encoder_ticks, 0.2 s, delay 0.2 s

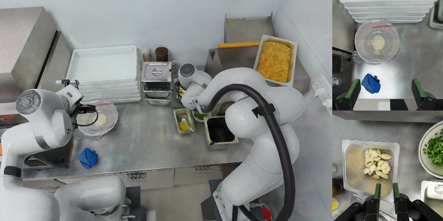R joints 19 11 -3 -129 -34 154 131, 590 -159 169, 37 -15 -92, -93 -14 -35, 26. L joints 6 -62 7 -160 2 126 11, 345 376 395, 47 1 -89, 0 -100 -1, 91. Camera -123 23 1099, 53 -3 -85, -8 -100 -2
2267,2171,2017,583,1661,3802,3539,26,2116,1340,2129,224,2075,3477,2177,91

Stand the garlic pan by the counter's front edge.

2311,2228,1975,583,1573,3838,3718,25,2116,1340,2129,224,2075,3477,2177,91
